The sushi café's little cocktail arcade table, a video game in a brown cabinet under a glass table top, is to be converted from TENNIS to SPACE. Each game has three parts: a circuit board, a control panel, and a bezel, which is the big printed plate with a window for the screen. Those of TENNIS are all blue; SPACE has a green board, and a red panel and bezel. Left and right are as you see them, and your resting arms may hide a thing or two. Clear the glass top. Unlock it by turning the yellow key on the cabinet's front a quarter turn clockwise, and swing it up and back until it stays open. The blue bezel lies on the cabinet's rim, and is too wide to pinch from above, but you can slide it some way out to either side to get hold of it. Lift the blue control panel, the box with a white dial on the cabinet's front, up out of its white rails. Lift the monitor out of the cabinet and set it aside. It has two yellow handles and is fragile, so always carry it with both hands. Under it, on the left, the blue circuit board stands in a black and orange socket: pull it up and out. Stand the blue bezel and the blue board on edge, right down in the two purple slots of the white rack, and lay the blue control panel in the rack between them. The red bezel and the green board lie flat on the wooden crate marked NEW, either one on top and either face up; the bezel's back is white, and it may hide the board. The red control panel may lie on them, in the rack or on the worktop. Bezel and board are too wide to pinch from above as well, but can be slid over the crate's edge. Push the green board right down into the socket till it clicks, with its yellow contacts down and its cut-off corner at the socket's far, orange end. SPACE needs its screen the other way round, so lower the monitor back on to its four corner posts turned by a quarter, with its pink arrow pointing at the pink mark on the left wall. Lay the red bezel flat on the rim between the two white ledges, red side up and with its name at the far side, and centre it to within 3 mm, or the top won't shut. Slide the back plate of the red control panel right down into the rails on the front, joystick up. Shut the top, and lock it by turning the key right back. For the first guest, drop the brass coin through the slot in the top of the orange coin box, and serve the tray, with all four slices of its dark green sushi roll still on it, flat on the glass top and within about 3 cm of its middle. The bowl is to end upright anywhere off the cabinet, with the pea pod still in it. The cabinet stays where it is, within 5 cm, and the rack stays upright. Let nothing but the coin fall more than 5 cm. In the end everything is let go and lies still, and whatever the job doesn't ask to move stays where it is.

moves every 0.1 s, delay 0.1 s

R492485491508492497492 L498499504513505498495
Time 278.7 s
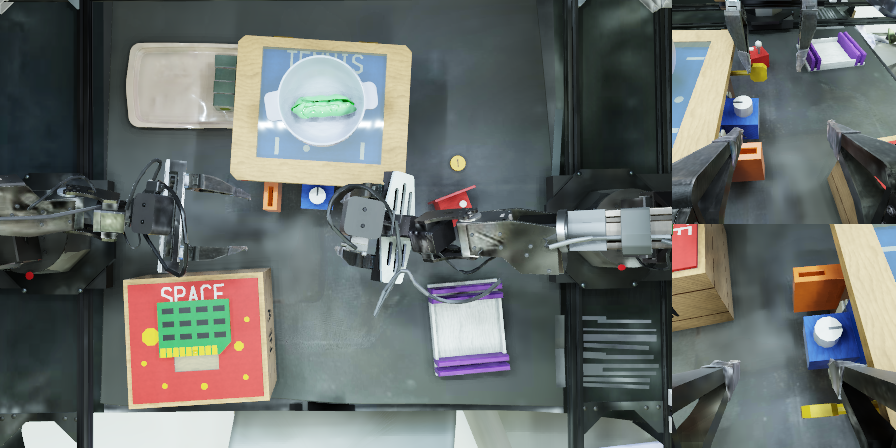C589 R503696256433574507485496401065 L470685256594534493494497400065

R484469484517484494492 L495499507526511496495
R482461491519484490487 L492500513533513495491
R485461502517487488491 L491502518535513495494
R491464519515491485486 L489504519536513495490
R494466528513494483490 L486508520536513497493
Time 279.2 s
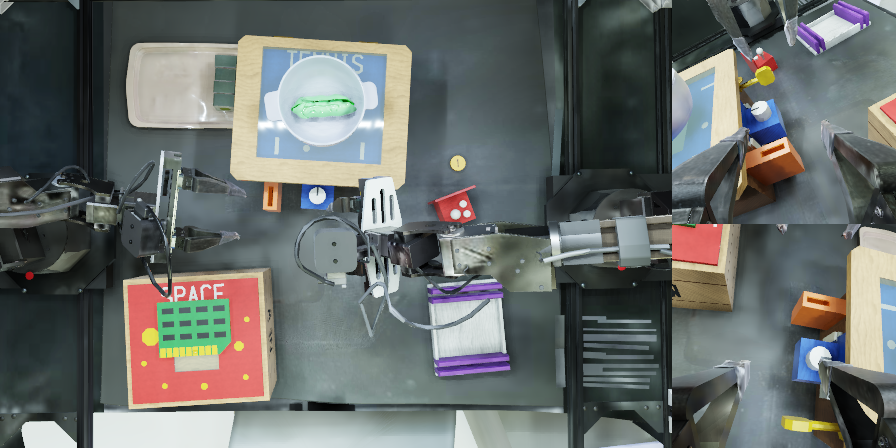C589 R499684256446583515510524403045 L467685261594532491476545414052

R497467535511495481486 L485510521535513498489
R500468538509494481491 L484511523534512499492
R504472541505494479494 L484510525533511499490
R506477543503494478500 L484510527532511500494
R509484544498493477500 L488506534530509499500
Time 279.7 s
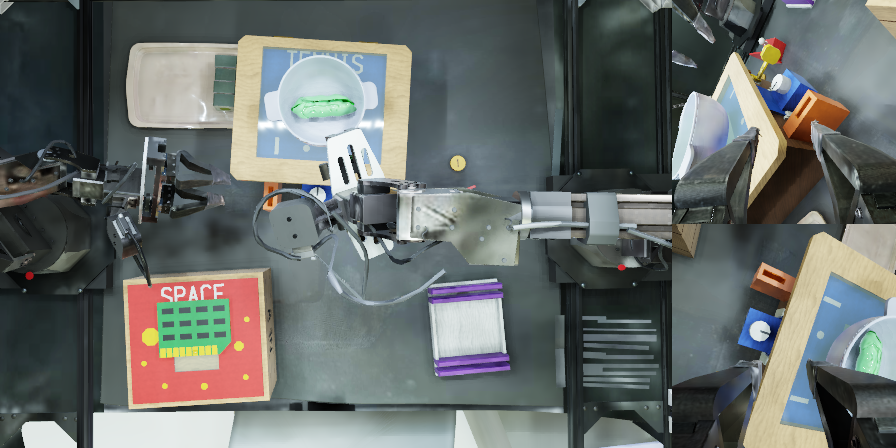C589 R500675272471593522528530409031 L461689270594534490466581453037

R512489545495493476500 L492502539529508498500
R508492530496496485500 L496496546528507496500
R503492513498499495500 L497493549528507495500
R497491498 L499494534517504496500
R497492496 L500496518507501498500
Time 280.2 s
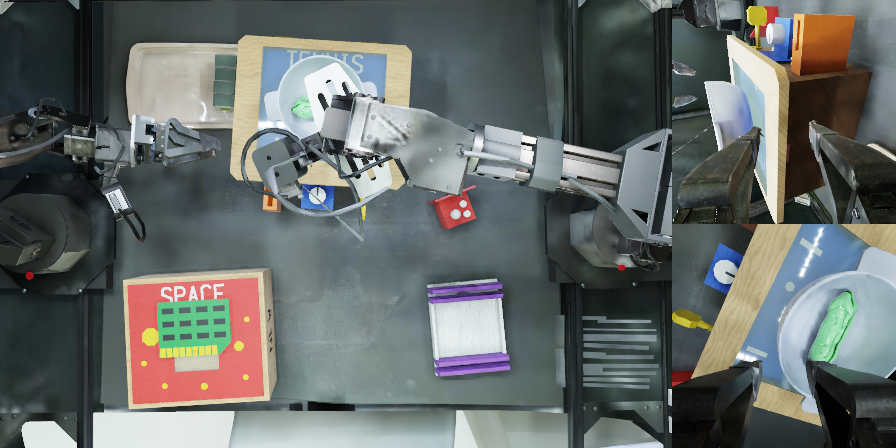C589 R504673286496598517541517410031 L457690286594534493466594498036

R497492496 L501497507
R497492496 L501497504
R497493496 L501496505
R499495497 L501496505
R499496498 L500498504
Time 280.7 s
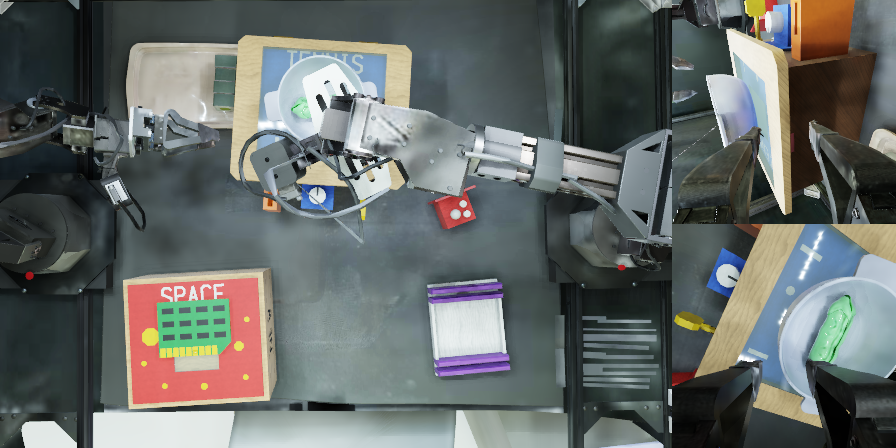C589 R504672286495598517541517411031 L458690288594534493466594503036

R500496500 L500499503
R500496500
R500497500
hold
hold
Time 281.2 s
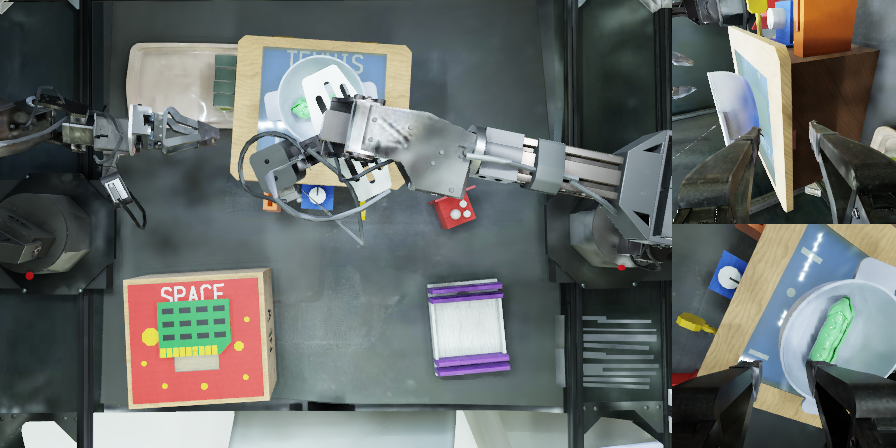C589 R504672285494598517541518411031 L458689289594533494467594502036

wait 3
R500509502
R500518504500499500500
R501525505
R501526505
R502524505
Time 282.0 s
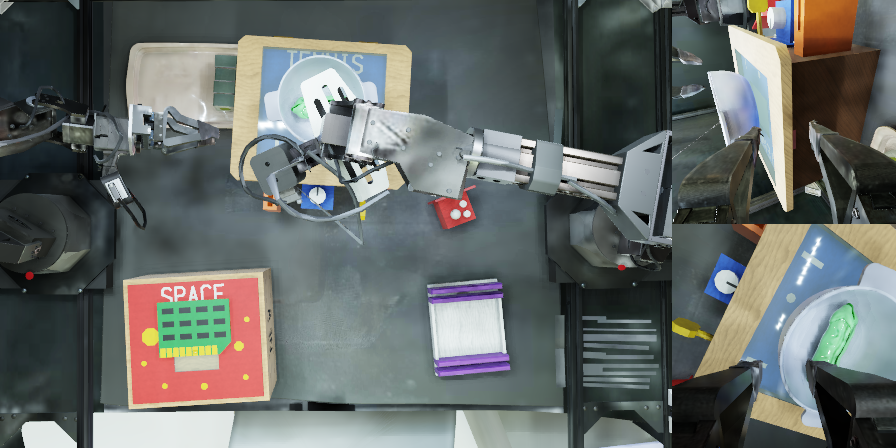C589 R502676286492598517543519412031 L458689289594533494467594502036

R502523506
R503518506
R504513505499501497500
R504512504499500497500
R503512503499500497500
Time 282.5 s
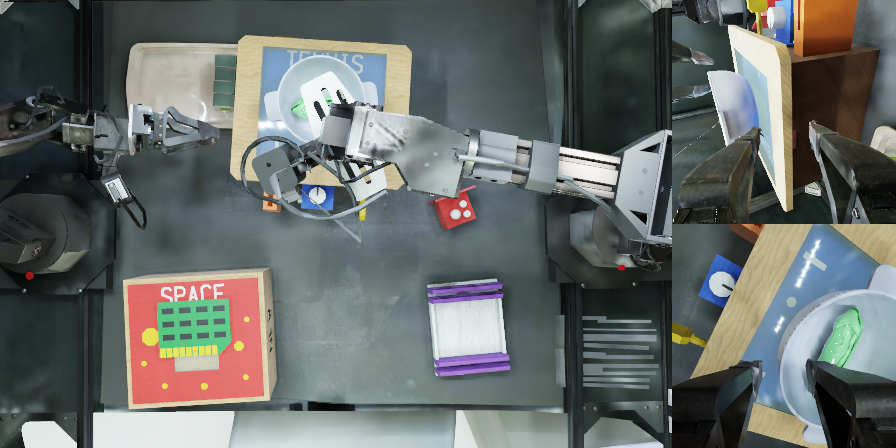C589 R502679286491598517543519412031 L458689289594533494467594502036

R504511504499501497500
R504512504499501497500
R504509504500501497470
R502506501500500498470
R500503501500500499484
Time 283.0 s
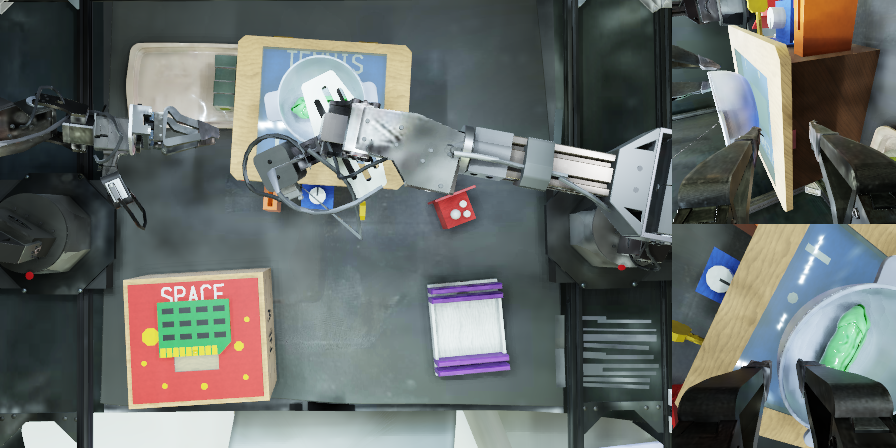C589 R503681287493598516543518411010 L458689289594533494467594502036

R501502501
hold
hold
hold
hold
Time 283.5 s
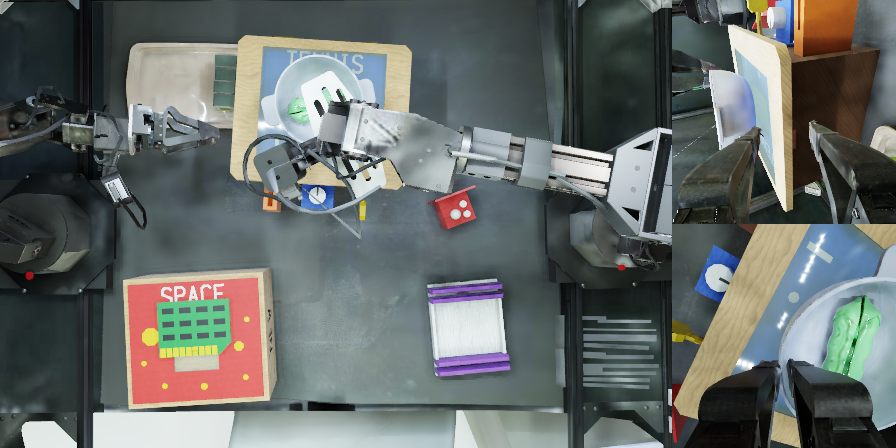C589 R503682287494598516543517411003 L458689289594533494467594502036

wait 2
R500491500
R500482500
R499474500
R496470500
R496478500
R496486500
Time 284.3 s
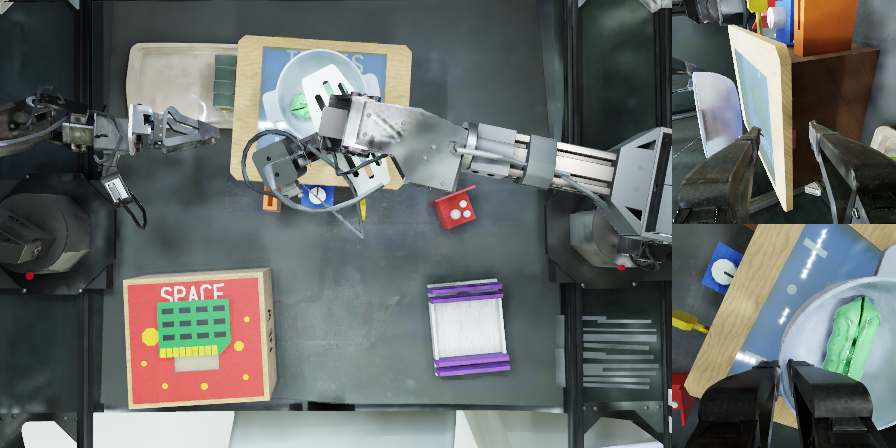C589 R504676287496599516543516411003 L458689289594533494467594502036

R496492500
R496493500
R496493500
R497495500
R498497500
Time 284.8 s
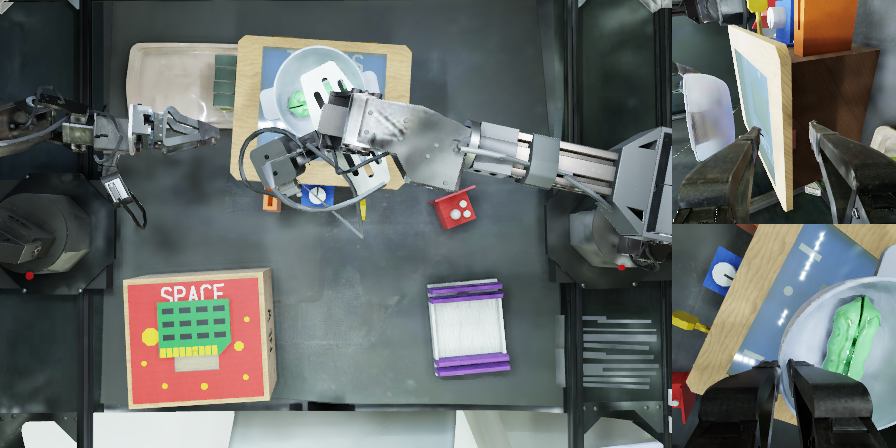C589 R503674287495599516543517411003 L458689289594533494467594502036

R499498499
hold
hold
R520496513500502500498
R540492527500505500498
R556491537500508500498
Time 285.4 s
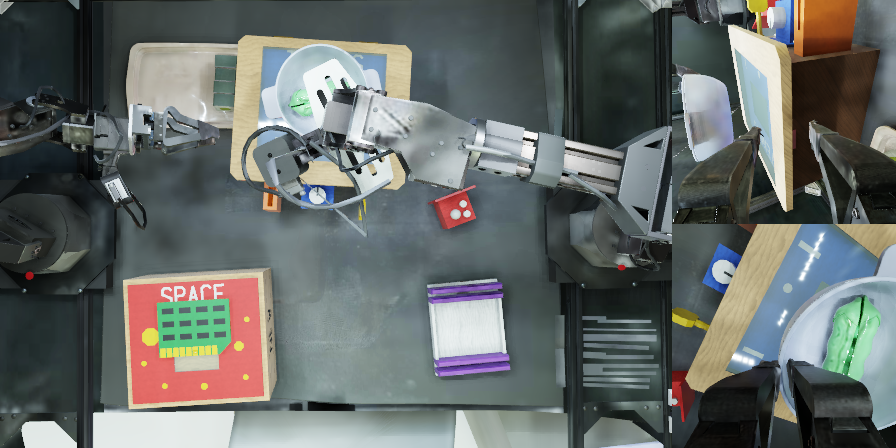C589 R508672290494599516542517411003 L458689289594533494467594502036

R561493539500509500498
R562497533500508500498
R562500528500507500498
R564504526500507499498
R564508525499507499498
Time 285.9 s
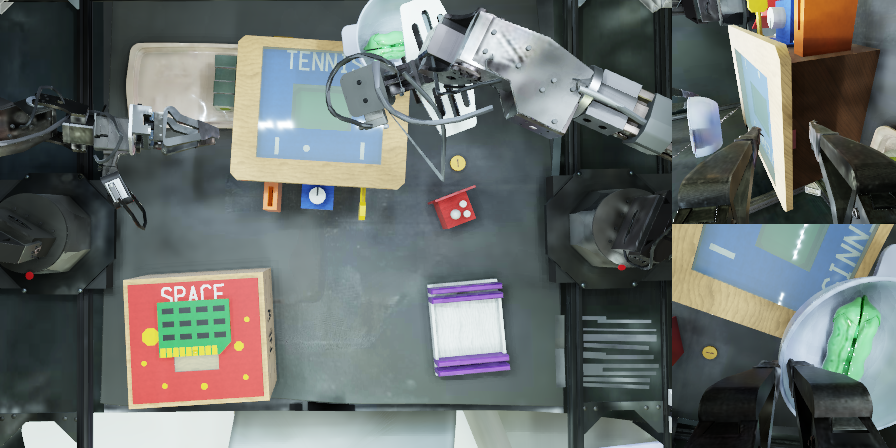C589 R535669306495598518530518407003 L458689289594533494467594502036

R562516524499507499498
R562524522499506499498
R551540520499501499498
R542552518499497499498
R531563514499493499498
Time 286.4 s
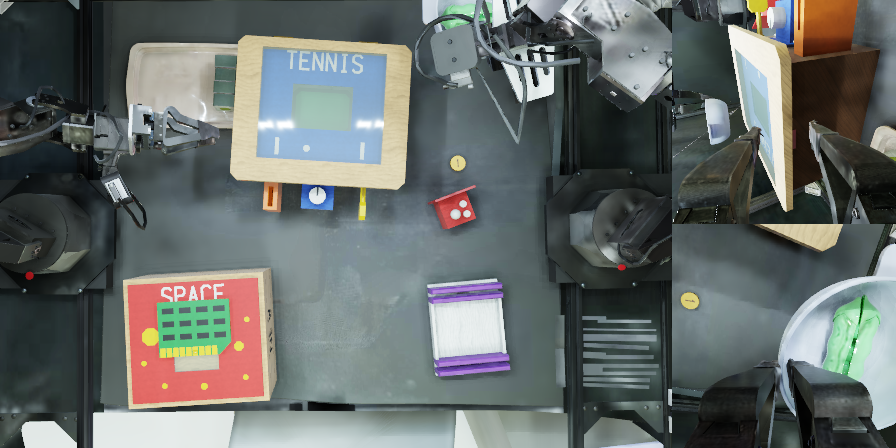C589 R557677316496598518526519405003 L458689289594533494467594502036

R525567510499491499498
R519567506498490499498
R517566503497491498498
R513560499497495498498
R510554497497497498498
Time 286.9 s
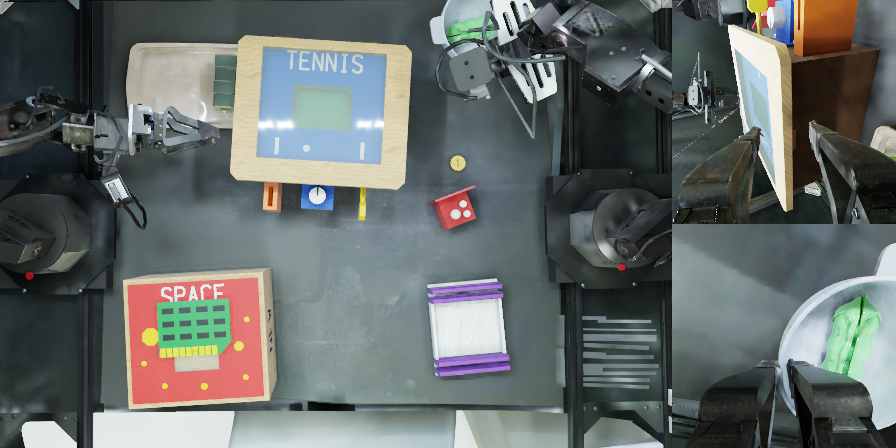C589 R566704322493598518540520410003 L458689289594533494467594502036

R506535495497499498498
R506521494497500498498
R506512494
R506511493497500498498
R505510493497500498498
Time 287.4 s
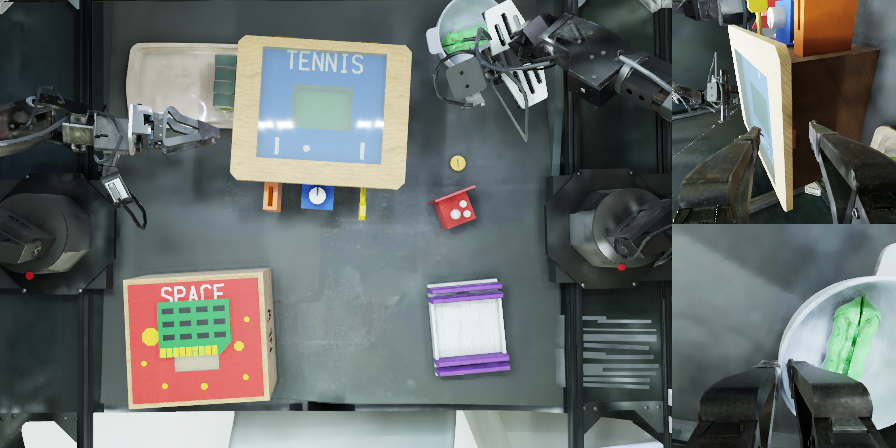C589 R566710323492598518541520411003 L458689289594533494467594502036

R506510493497500498498
R504506496
R503504497
R501503499
R501502499
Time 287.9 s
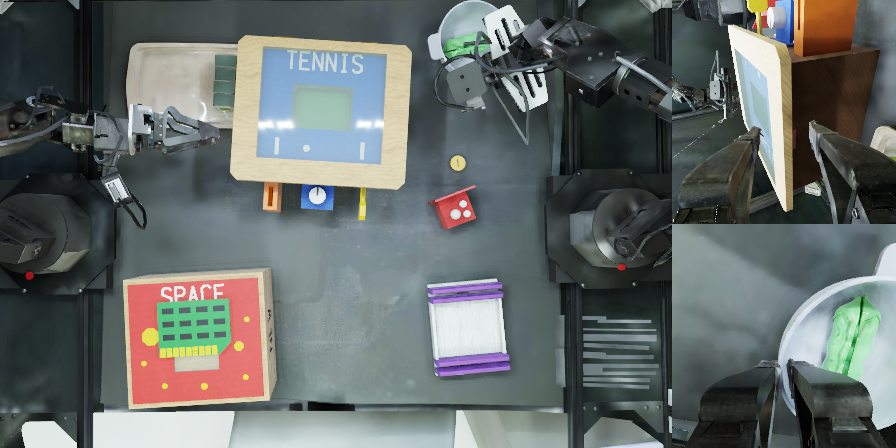C589 R567713321494599516541517411003 L458689289594533494467594502036

hold
R500503500
R500505500
R500507500
R500507500
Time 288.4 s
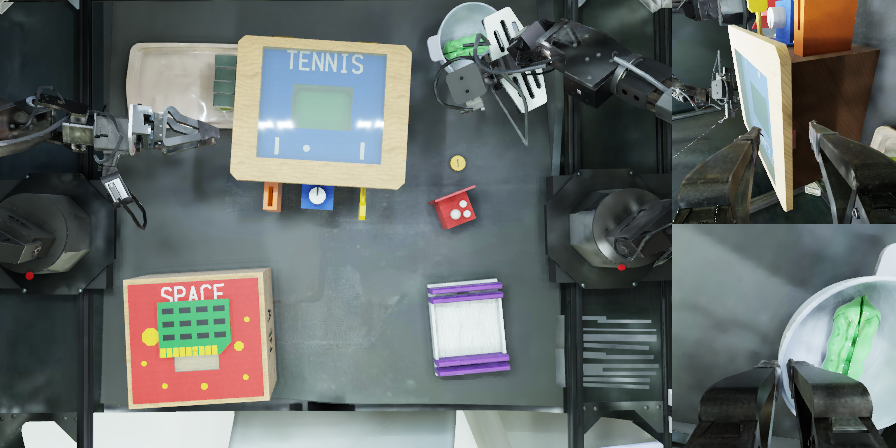C589 R567714321494599516542517411003 L458689289594533494467594502036

R500508500
R500508500
R500508500
R500508500
R500508500
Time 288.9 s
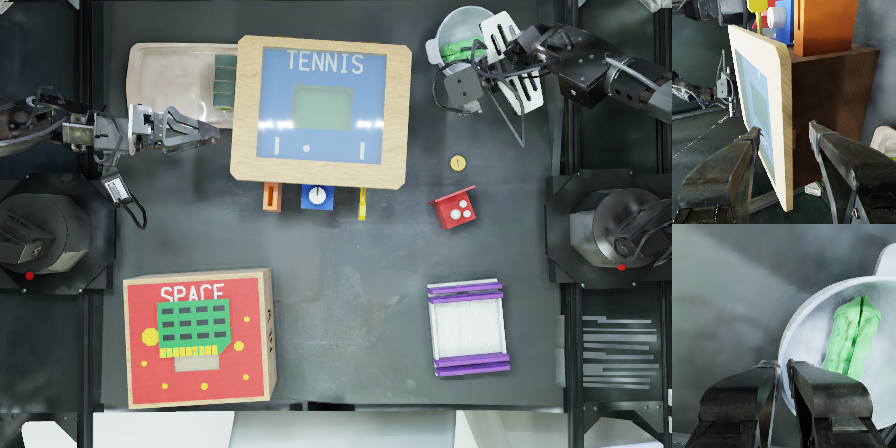C589 R567718321493599516542517411003 L458689289594533494467594502036

R500507500
R500500500
R500500500500500500498
R500500500
hold
R500500500500500500526
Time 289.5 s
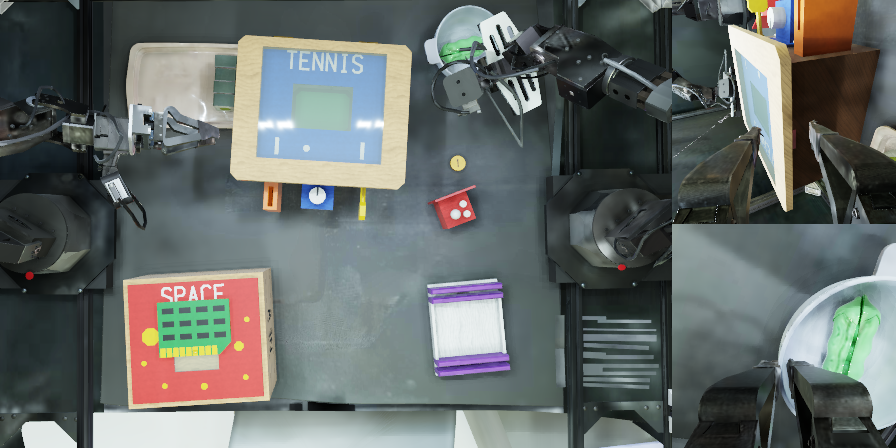C589 R567718321493598517542518411003 L458689289594533494467594502036

R500500500500500500526
R500500500500500500518
hold
hold
hold
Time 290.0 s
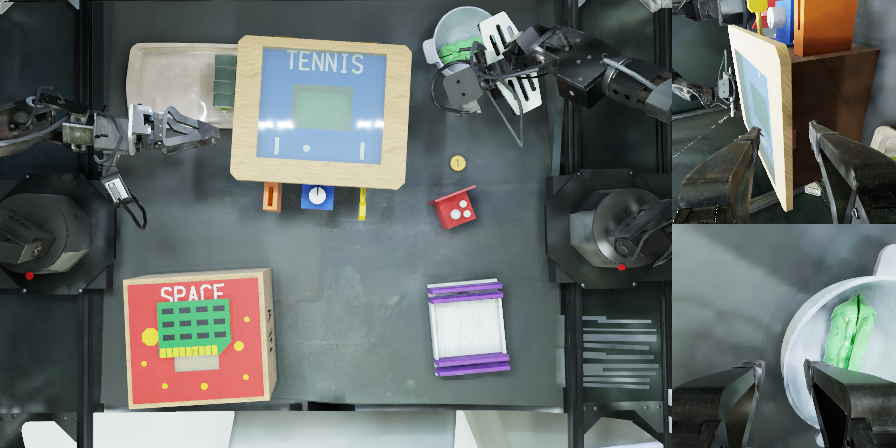C589 R567718321493598516542518411028 L458689289594533494467594502036

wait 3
R500485496499499499500
R500470492499498498500
R491459485500494495500
R480457478500489491500
R468460466501483485500
R462462458502479480500
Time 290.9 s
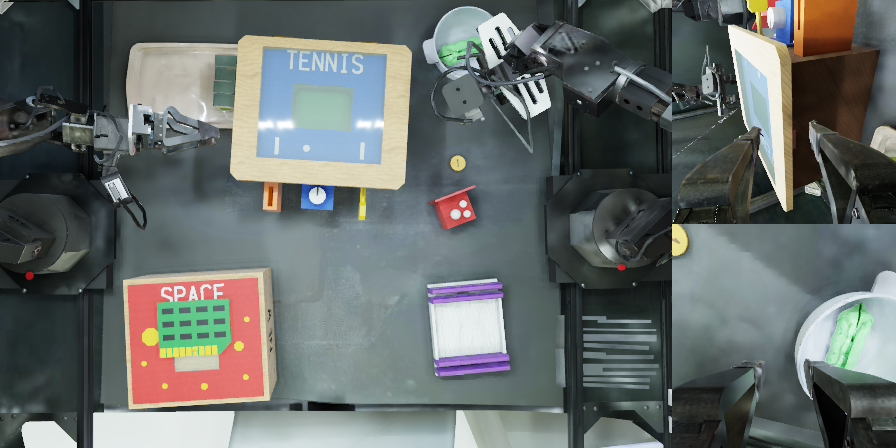C589 R565707315502599513550510414028 L458689289594533494467594502036

R458461454506478479500
R459462452509479479500
R460462451514480480500
R460463449518480482500
R457465446522479485500
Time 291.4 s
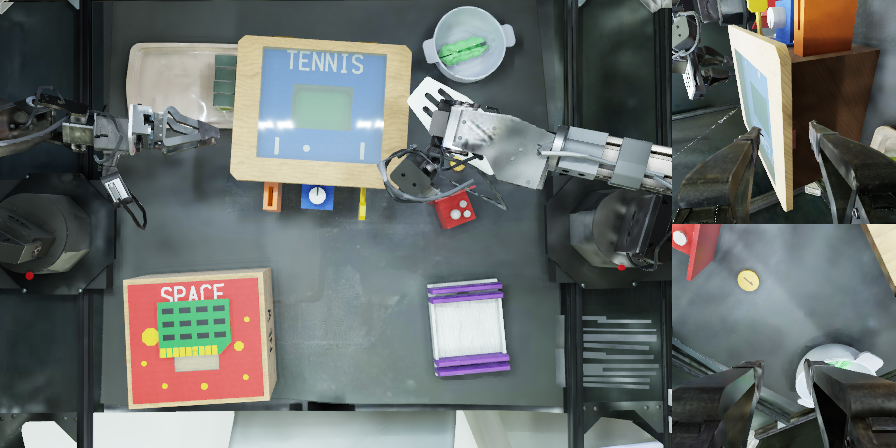C589 R547690291530590531577497436028 L458689289594533494467594502036

R456467443525479488500
R452478441528478491500
R451487439529476493500
R449503441530475494500
R449513444531474495500
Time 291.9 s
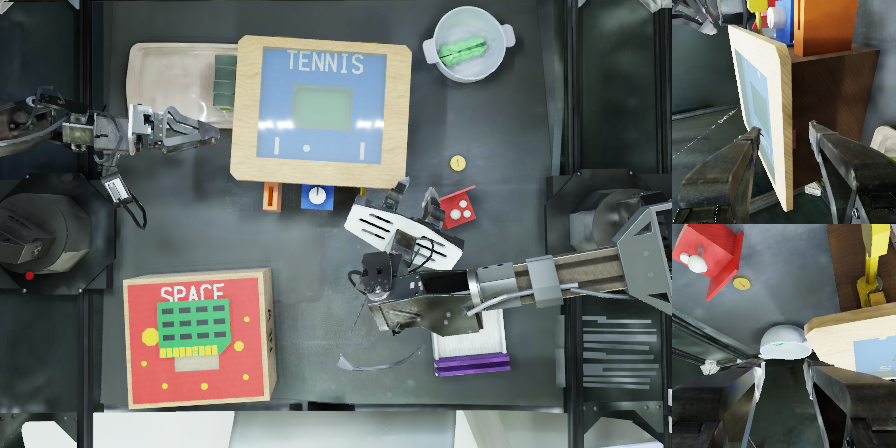C589 R529684268527567569593501462028 L458689289594533494467594502036

R452532458530476494500
R455544471528478493500
R470529486517487497500
R485508494508494500500
R492494497502498503500
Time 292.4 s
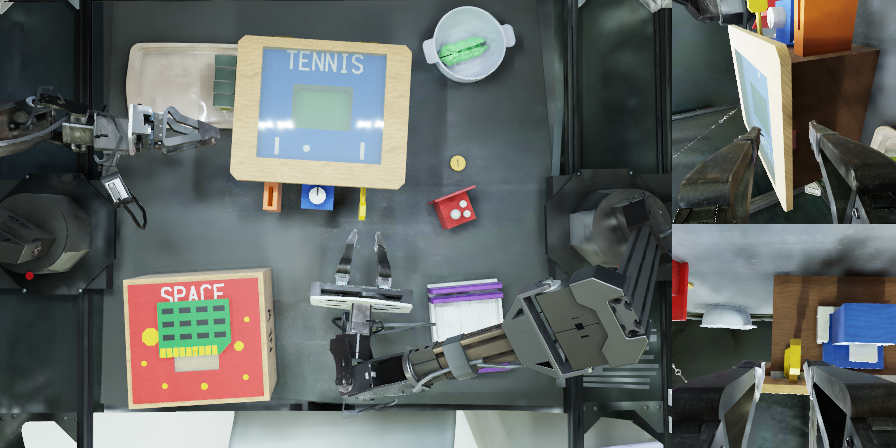C589 R513699254509535593600497491028 L458689289594533494467594502036

R495492497501499503500
R496492497501499503500
R496492498501499503500
R497494498
R498495497
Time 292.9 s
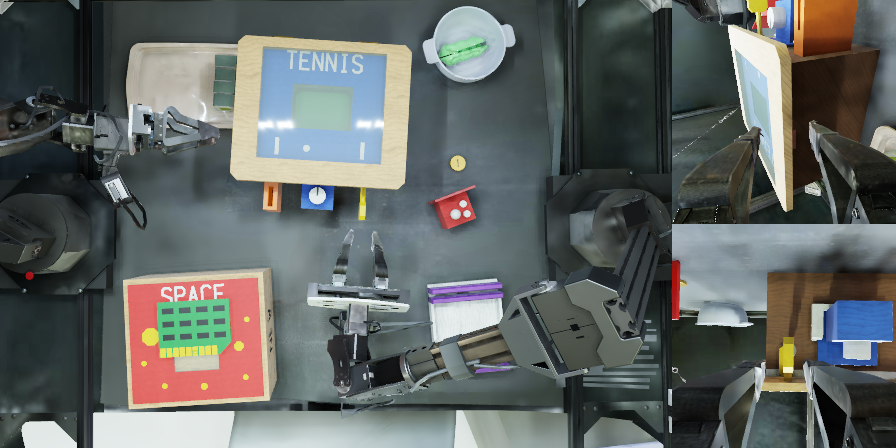C589 R512699254508533594600499492028 L458689289594533494467594502036

R499496497
R499496498
R499497499
R500498500
R500498500
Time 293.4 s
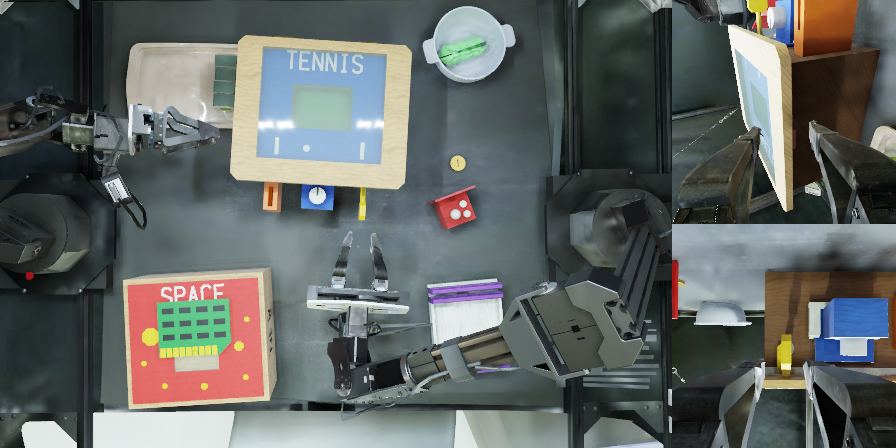C589 R511698253507533594600500493028 L458689289594533494467594502036

hold
hold
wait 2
R501503509 L506501501
R502506517 L512504501
R502508522 L518505500
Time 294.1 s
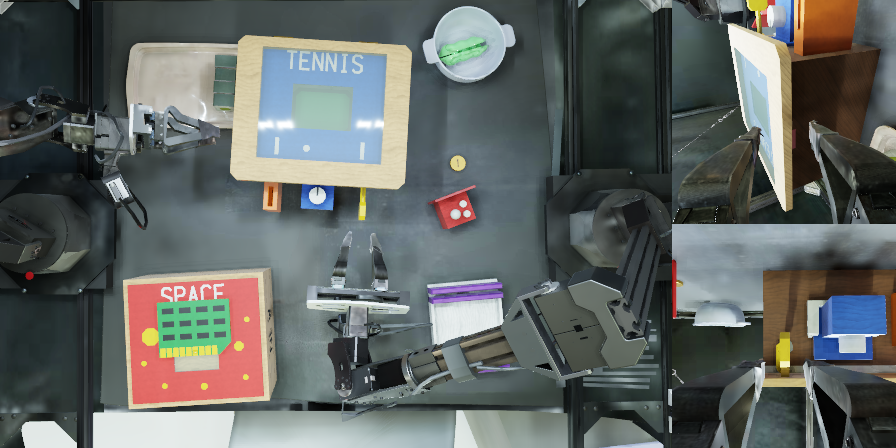C589 R511698254506534594600501493028 L458690289594533494467594502036

R503508525 L519504501
R503507523 L519505502
R502506518 L519505502
R502504512 L513503502
R502503508 L507500502
